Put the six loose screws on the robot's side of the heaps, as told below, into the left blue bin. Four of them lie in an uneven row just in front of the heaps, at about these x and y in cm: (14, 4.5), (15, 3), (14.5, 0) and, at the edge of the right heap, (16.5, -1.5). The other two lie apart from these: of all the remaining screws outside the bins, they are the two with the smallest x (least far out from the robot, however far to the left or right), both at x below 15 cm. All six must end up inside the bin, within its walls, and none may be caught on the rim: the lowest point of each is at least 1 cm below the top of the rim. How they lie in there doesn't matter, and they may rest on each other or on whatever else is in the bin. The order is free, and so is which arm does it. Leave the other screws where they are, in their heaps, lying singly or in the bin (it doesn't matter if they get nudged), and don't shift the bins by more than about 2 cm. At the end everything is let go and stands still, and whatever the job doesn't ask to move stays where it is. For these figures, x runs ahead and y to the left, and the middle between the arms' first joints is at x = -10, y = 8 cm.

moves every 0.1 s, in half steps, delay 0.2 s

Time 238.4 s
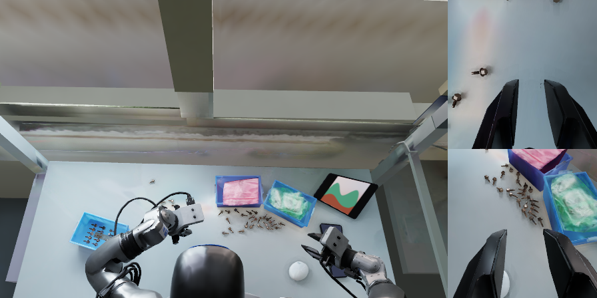C563 R557723294432557546559505581032e577666253 L479749310542590508529495404023e434705280

L542514496501514503500
L541510497501512503500
L545508499502514501500
L536506499502512501500
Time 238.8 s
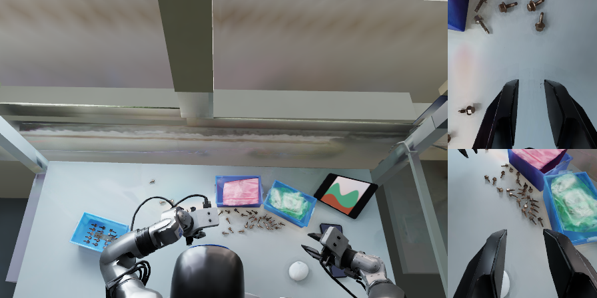C563 R557723294432557546559505581032e577666253 L488751309542591505521495402023e440708283

L529504500502510501500
L529502500502508501500
L527502499502508501500
L524502500504508500500
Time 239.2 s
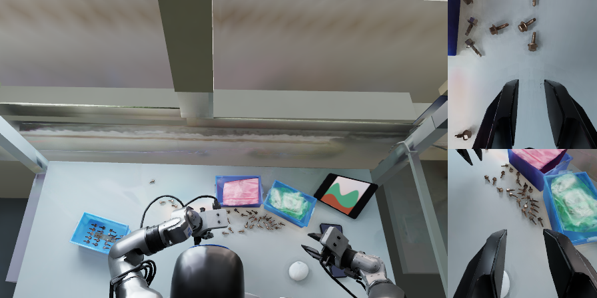C563 R557723294432557546559505581032e577666253 L492752309542591502517494402023e444708286

L522500500504508500500
L524498500504508500500
L520498501502508501500
L513498502502506501500
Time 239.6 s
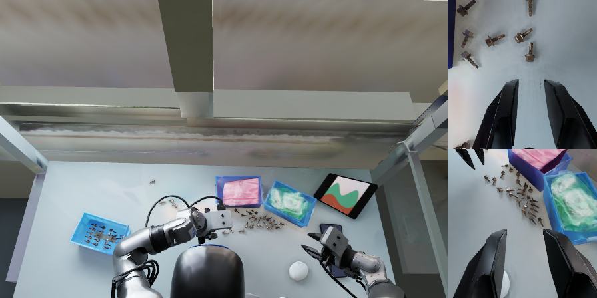C563 R557723294432557546559505581032e577666253 L495753309542591502515495401023e447709286

L508498502
L511496501
L511496501
L511496501
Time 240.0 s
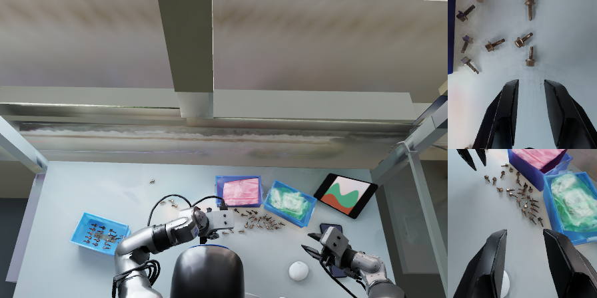C563 R557723294432557546559505581032e577666253 L495754309542591502514495401023e448709287

L507496499
L504498500
hold
hold
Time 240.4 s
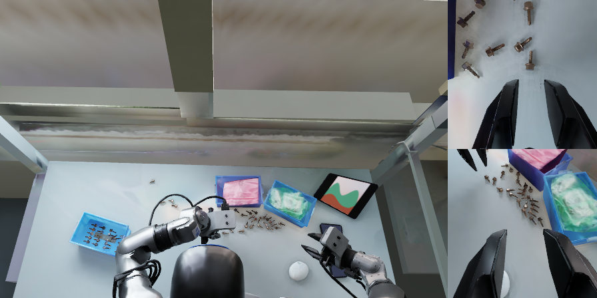C563 R557723294432557546559505581032e577666253 L496753309542591502513496401023e448708287

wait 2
L511506501
L520510501
L521514501
L512516503
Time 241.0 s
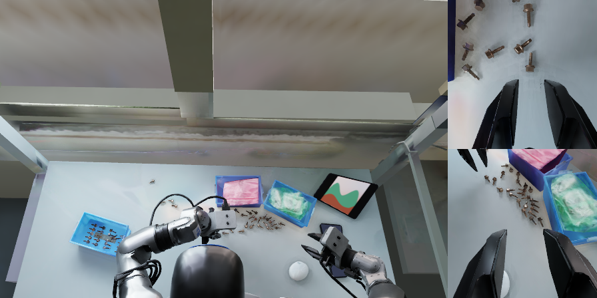C563 R557723294432557546559505581032e577666253 L499754309542591501512495401023e449709287

L505518504
L501518503
L500520500
L501518498
